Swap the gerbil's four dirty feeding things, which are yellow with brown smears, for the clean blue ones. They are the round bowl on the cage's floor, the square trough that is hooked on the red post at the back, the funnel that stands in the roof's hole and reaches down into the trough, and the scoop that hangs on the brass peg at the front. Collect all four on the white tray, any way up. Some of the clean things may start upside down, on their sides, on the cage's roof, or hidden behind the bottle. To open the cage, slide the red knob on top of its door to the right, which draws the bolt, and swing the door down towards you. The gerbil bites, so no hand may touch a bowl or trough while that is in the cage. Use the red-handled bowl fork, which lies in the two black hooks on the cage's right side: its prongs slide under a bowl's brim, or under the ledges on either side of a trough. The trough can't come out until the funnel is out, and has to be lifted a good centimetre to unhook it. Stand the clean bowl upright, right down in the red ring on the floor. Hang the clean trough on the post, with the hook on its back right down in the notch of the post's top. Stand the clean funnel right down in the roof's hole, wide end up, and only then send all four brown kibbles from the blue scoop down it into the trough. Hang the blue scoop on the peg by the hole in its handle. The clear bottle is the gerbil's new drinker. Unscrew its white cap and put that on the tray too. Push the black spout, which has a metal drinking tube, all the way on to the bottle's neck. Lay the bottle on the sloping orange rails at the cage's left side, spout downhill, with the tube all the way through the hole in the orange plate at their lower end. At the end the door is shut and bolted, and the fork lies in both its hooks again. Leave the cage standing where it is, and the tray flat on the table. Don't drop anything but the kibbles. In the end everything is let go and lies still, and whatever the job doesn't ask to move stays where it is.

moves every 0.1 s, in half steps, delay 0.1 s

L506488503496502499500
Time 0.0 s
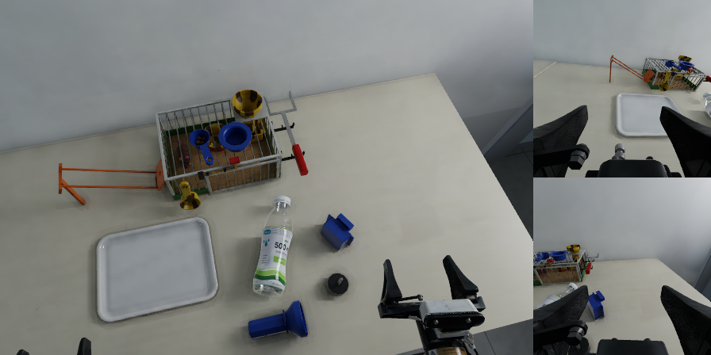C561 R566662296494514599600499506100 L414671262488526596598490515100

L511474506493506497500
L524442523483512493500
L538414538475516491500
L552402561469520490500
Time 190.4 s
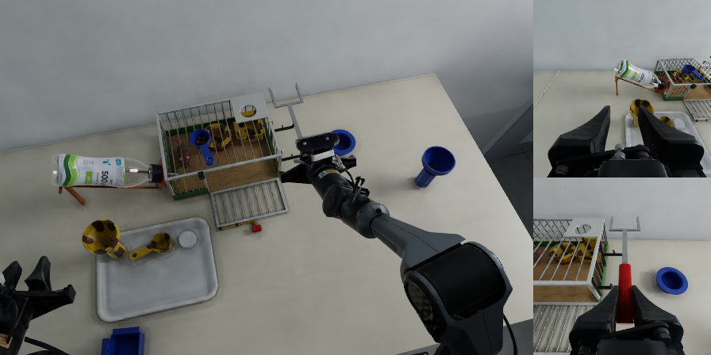C561 R524685364480557580597500525018 L405653292483545588598501519040

hold
hold
R506494489500502498490
R515490476500504498490
R525486452500506498490
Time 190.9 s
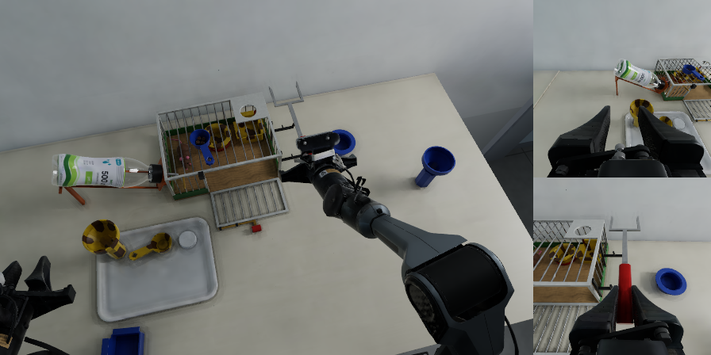C561 R525683364480556580597500524018 L405653292483545588598501519040

R530488430498506498490
R530490430498506498490
R526492426
R527492422498506498490
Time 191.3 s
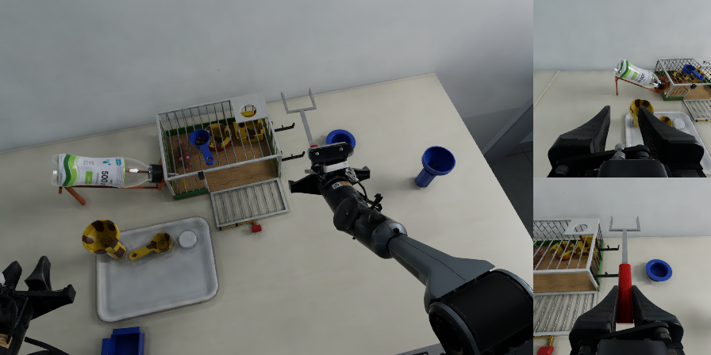C561 R530680354483557581598500520018 L405653292483545588598501519040

R528494418499504496490
R528496416499506496490
R529498414499506496490
R527500413499504496490
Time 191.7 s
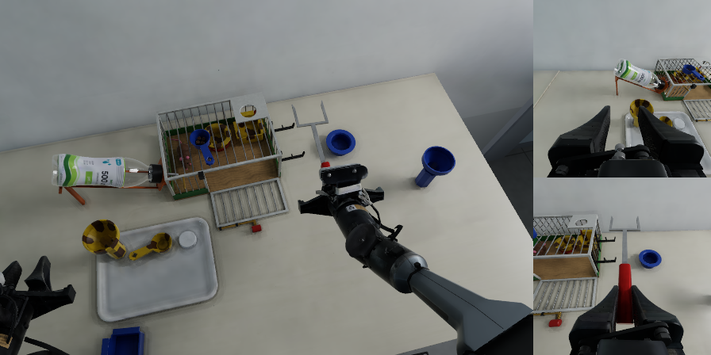C561 R535677341486556581599500517018 L405653292483545588598501519040

R523504413498504498490
R521508412
R518512414496504497490
R506518414498502500490
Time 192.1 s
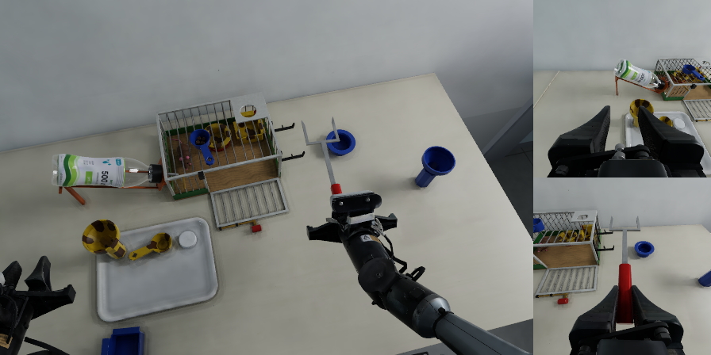C561 R538675327488556582599500515018 L405653292483545588598501519040

R494524413500500502490
R490524427
R473528438499496504490
R458532445501492504490
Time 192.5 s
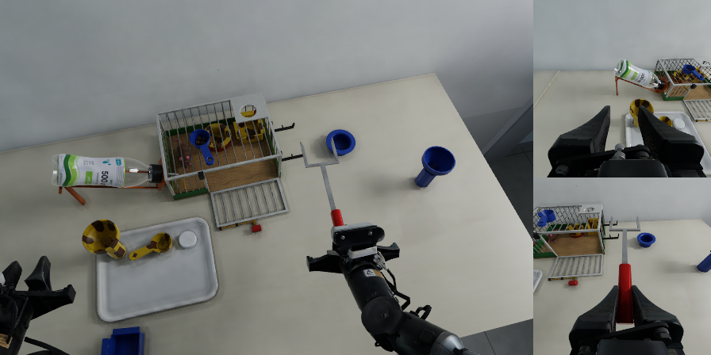C561 R537677314486555582599501516018 L405653292483545588598501519040

R453532450501492504490
R446540461500488502490
R439544470498486498490
R432548473499484496490
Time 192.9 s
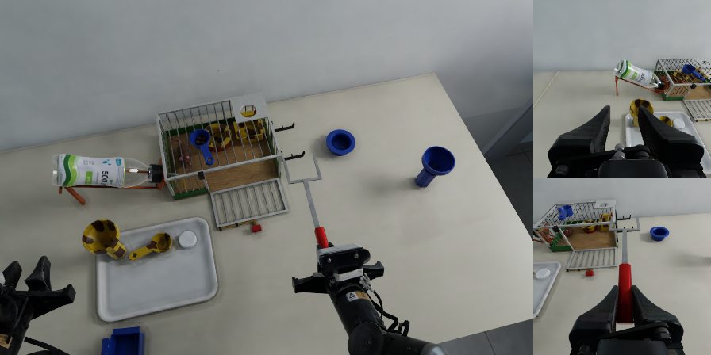C561 R528681307480554581598506521018 L405653292483545588598501519040

R428548482501484494490
R422546491501486494490
R423544498501486494490
R425544508501488494490
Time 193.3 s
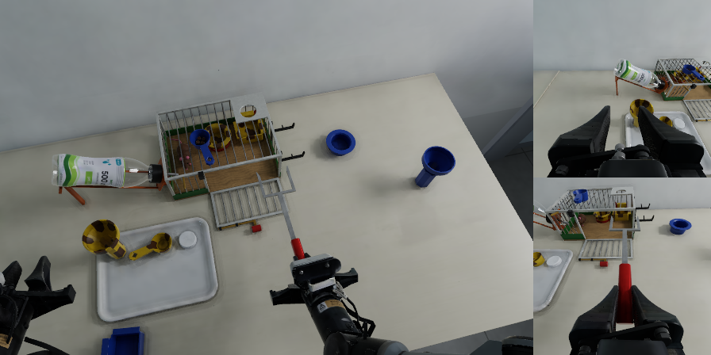C561 R517689304475556579596504528018 L405653292483545588598501519040

R426544516502490492490
R429544519502492492490
R433542530502496492490
R438544539501500494490
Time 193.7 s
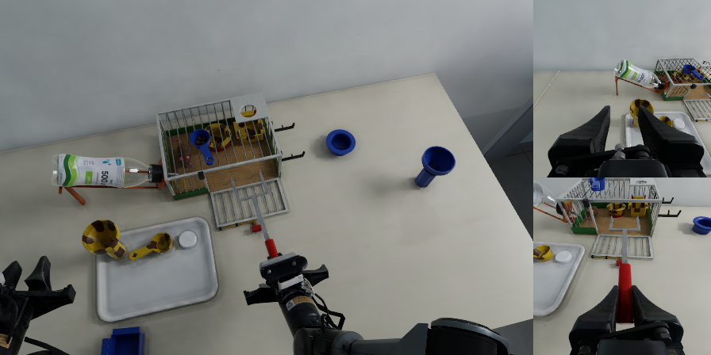C561 R504695307473557577595502532018 L405653292483545588598501519040

R443544544501502494490
R446544551501502494490
R449544555499504494490
R452542558499504494490
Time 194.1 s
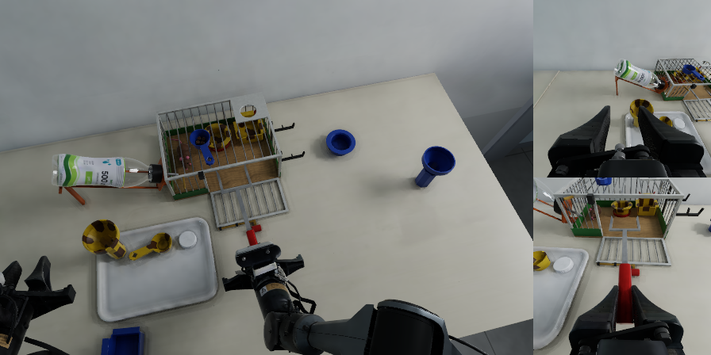C561 R493700315475557578596501530018 L405653292483545588598501519040

R471532537499502494490
R481530533
R485530534499504496490
R485530536499504496490
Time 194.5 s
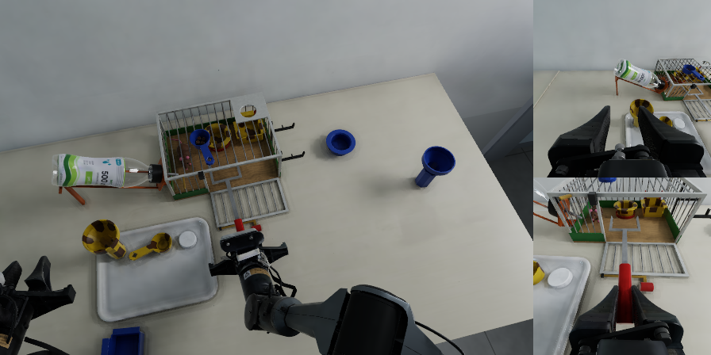C561 R487704322477557579596501528018 L405653292483545588598501519040

R488526530499504496490
R492524523
R496522520
R499520516
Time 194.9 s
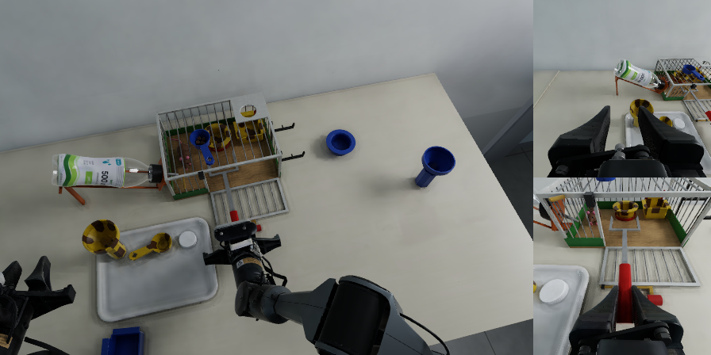C561 R484706327478556580597501526018 L405653292483545588598501519040

R501520515
R501518515
R502518511
R502516509
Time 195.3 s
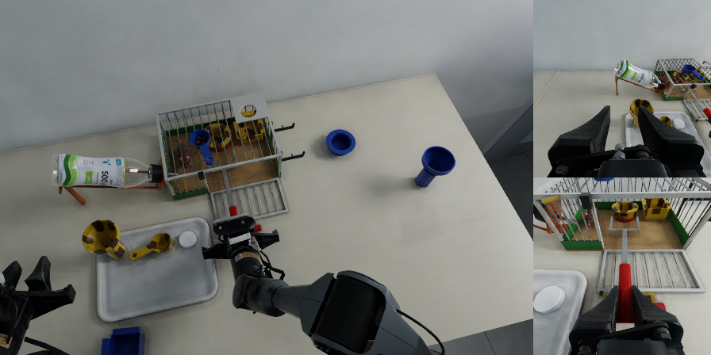C561 R483706330479557580597501525018 L405653292483545588598501519040

R502516509499500496490
R501516506
R502516502
R504516499
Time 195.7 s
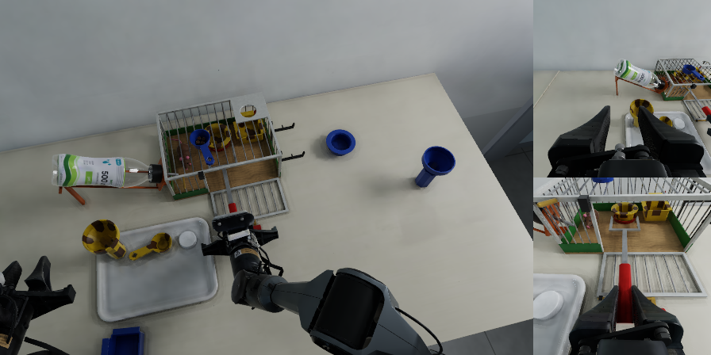C561 R483706332479556580597501525018 L405653292483545588598501519040

R505518497
R507518497
R504514499
R504508499
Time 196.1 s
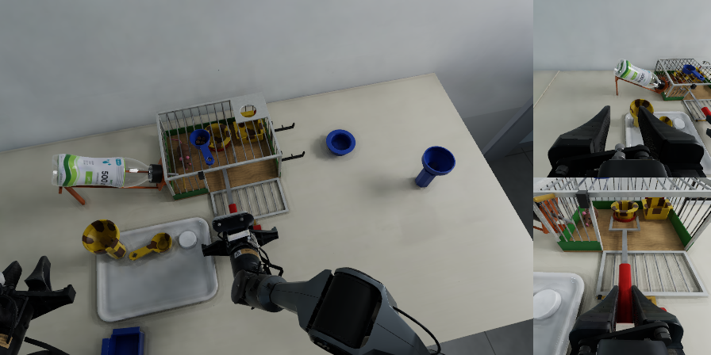C561 R483707332479557580597500525018 L405653292483545588598501519040

R502504498
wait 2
R500502502
R499502504
R495500513
R492498521502498500490
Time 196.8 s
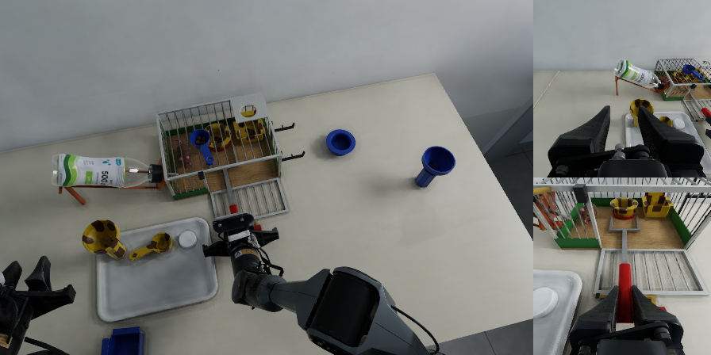C561 R483709332480558579597499525018 L405653292483545588598501519040

R488494528
R488492530
R486492532
R484490532
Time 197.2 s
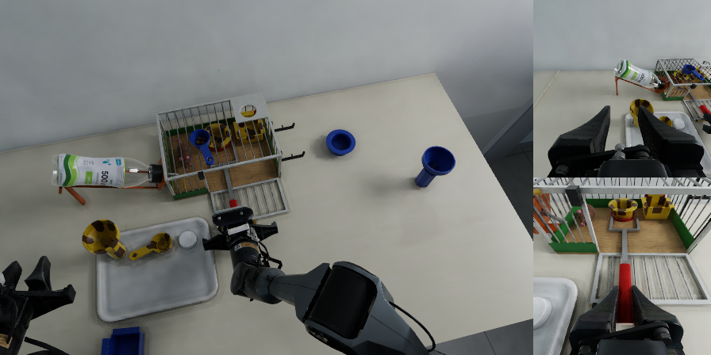C561 R483709336480558579597499525018 L405653292483545588598501519040

R486490532504498501490
R486490532
R488490532
R486488540504502503490
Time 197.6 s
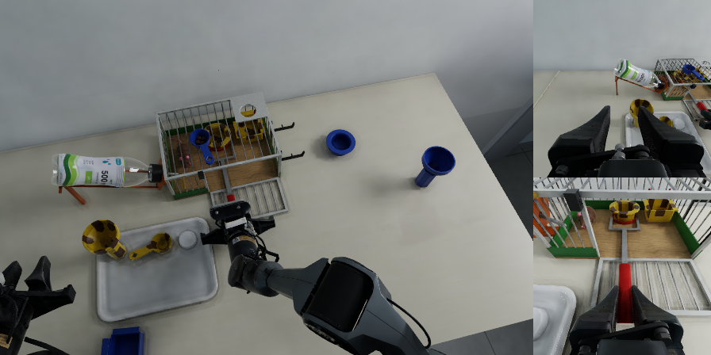C561 R481709339480558579597499525018 L405653292483545588598501519040

R489484539
R492482533506500503490
R495480526506500503490
R496478522506502503490
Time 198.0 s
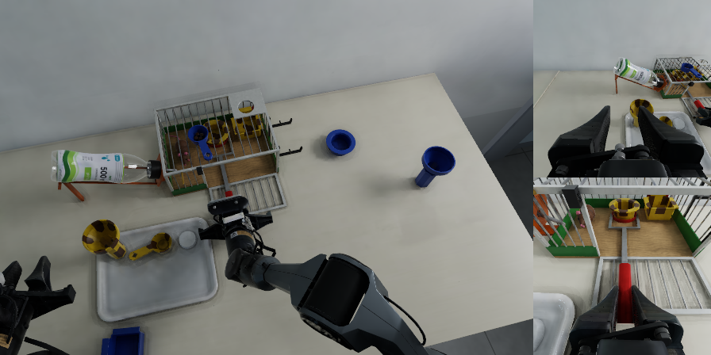C561 R480710342480558579597499525018 L405653292483545588598501519040

R497470524506502503490
R497462524506500501490
R498454522509500504490
R498446522511502504490
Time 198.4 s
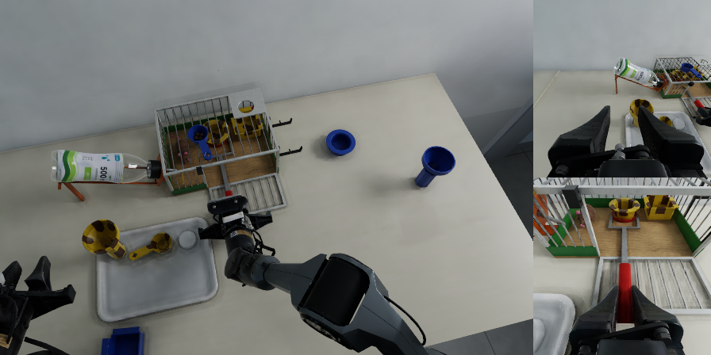C561 R480710342480559578597499525018 L405653292483545588598501519040

R498446522513502505490
R498444520513500505490
R496446520513502505490
R496448520513502505490
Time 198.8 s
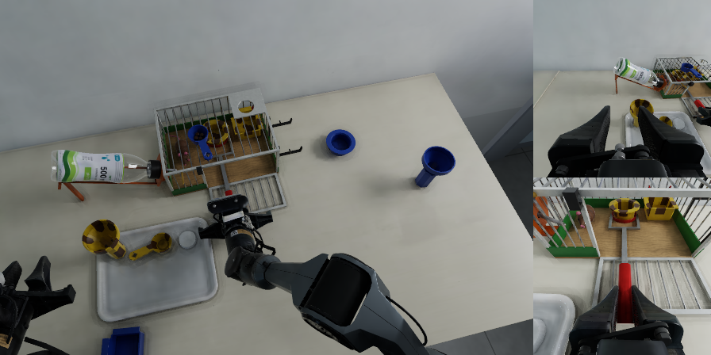C561 R480709342480559578597500525018 L405653292483545588598501519040

R496450520513502505490
R496450520513502505490
R498450520513502505490
R496450520513502505490
R496456520511502504490
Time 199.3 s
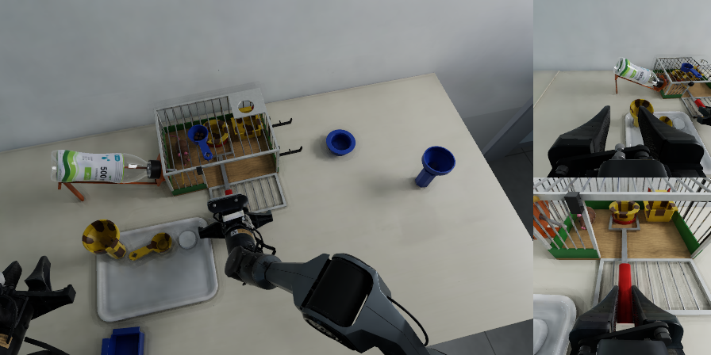C561 R480708342480559579597500525018 L405653292483545588598501519040

R499464518509502504490
R499472516508502502490
R498480512506502501490
R500486510
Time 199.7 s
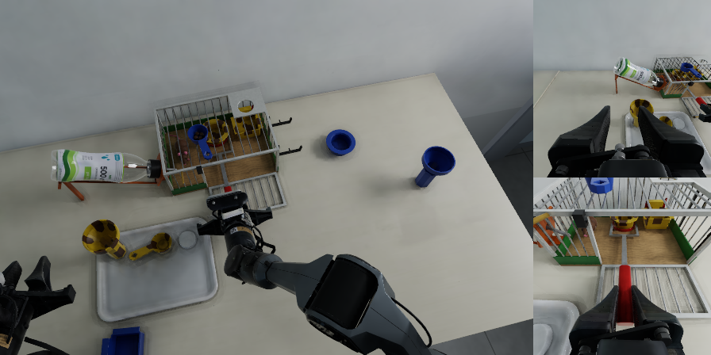C561 R480704343479556580597500525018 L405653292483545588598501519040

R500494508
R501498506
R501500504
R502504502
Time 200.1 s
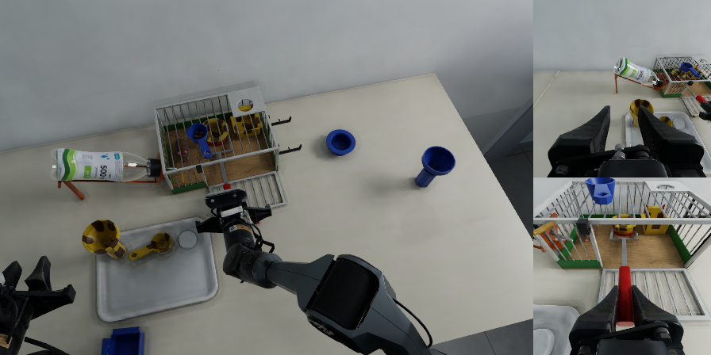C561 R479702344479554581597500525018 L405653292483545588598501519040

R502506500
R502506500
R502508500
R502508498
R502508498
R502508500
R502508500
R507500493500496502490
R513494486501492504490
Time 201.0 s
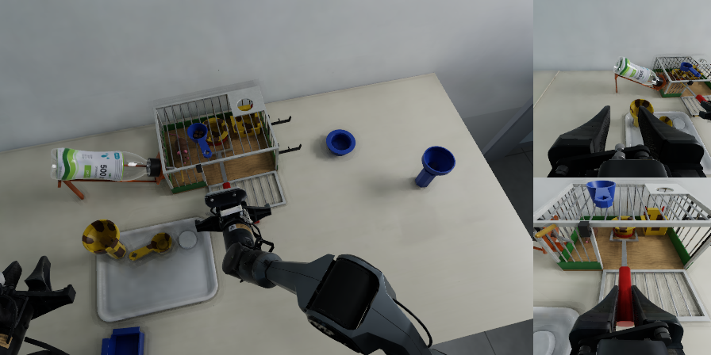C561 R479702344479554582597500525018 L405653292483545588598501519040

R531484467503486505490
R547478448501482504490
R538496442498484502490
R537510432492482498490
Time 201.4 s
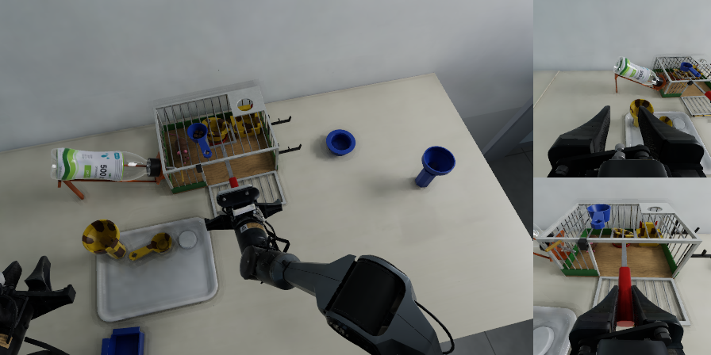C561 R485694344473547584595502530018 L405653292483545588598501519040

R545514423491478496490
R545518425491480494490
R550518422491478494490
R552516418493476495490
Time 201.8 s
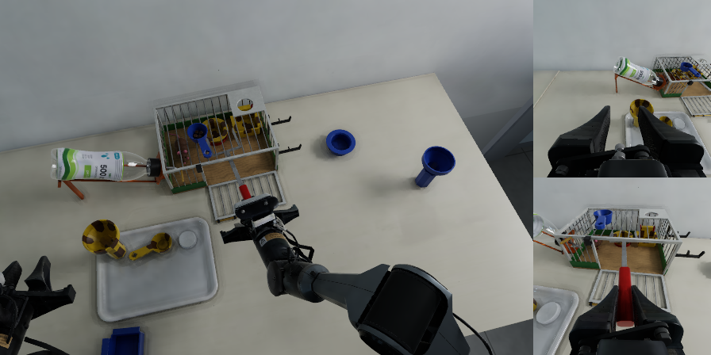C561 R492690336465546582592501539018 L405653292483545588598501519040

R549520424491478494490
R550520420491478494490
R553520414491474494490
R548524422491478494490
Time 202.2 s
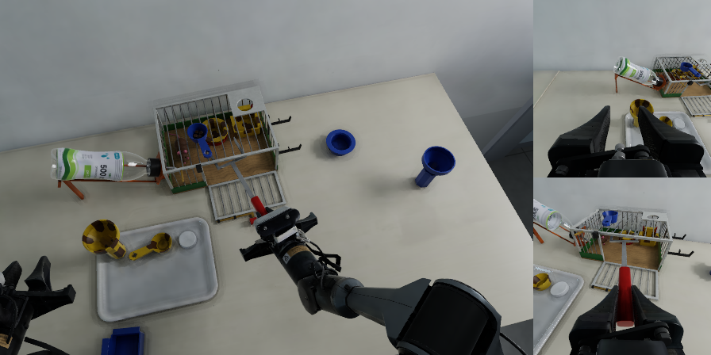C561 R501686326454544578586500551018 L405653292483545588598501519040

R548526418491474494490
R551528412493472495490
R541530426491478494490
R535528425493476495490
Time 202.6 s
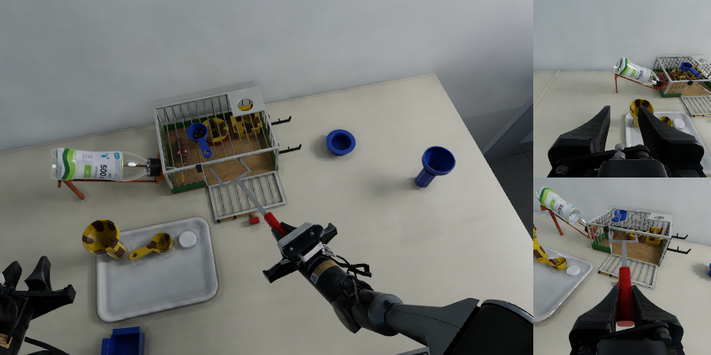C561 R508685318445543572580500560018 L405653292483545588598501519040

R533528423495474495490
R533528415497468495490
R527532412495466495490
R518536414493464495490
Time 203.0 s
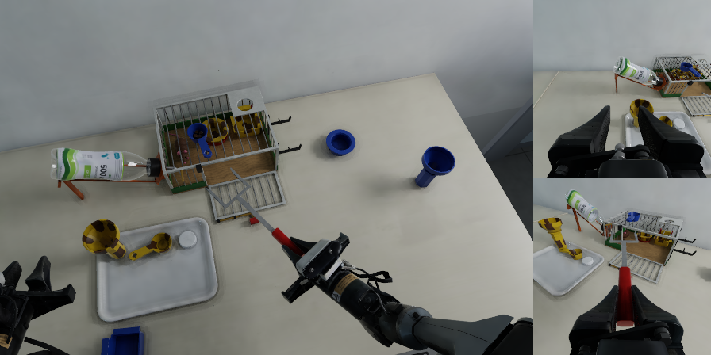C561 R512684309435539565570498571018 L405653292483545588598501519040

R510538418493462495490
R500544427493462495490
R492548433491462494490
R482558444487464491490
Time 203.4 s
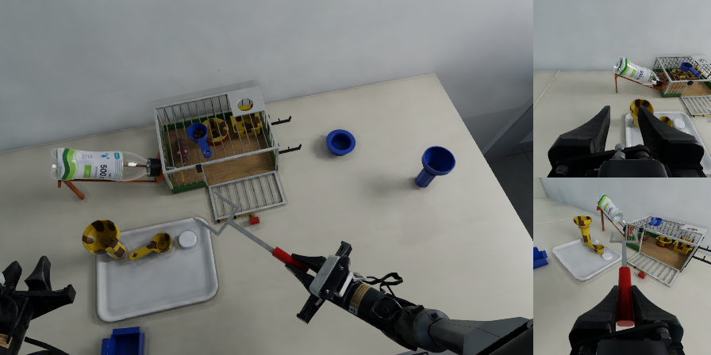C561 R513684301422536552554495584018 L405653292483545588598501519040

R475560450485464491490
R460560462487464491490
R451556470487464491490
R441554477487462491490
